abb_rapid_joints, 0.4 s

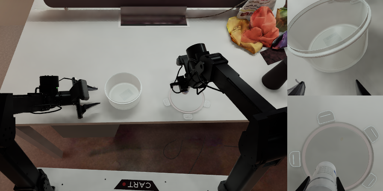R joints 18 105 86 -52 1 1, 405 -190 111, 30 7 -95, 27 -96 1, 31. L joints 4 104 46 5 58 66, 370 185 56, 36 -83 -43, -93 -28 -24, 61. Camera -35 -19 793, 50 0 -87, 4 -100 2
T_ROB_R: MoveAbsJ [18.3,105.1,86.2,-51.7,1.2,1.1], vmax, fine, tool0;
T_ROB_R: g_MoveTo 30.9;
T_ROB_L: MoveAbsJ [4.2,104.3,46.3,4.5,58.4,65.9], vmax, fine, tool0;
T_ROB_L: g_MoveTo 61.4;

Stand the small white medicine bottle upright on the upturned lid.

T_ROB_R: MoveAbsJ [14.8,105.9,79.8,-44.3,-0.3,-0.3], vmax, fine, tool0;
T_ROB_R: g_MoveTo 19.9;
T_ROB_L: g_MoveTo 60.3;
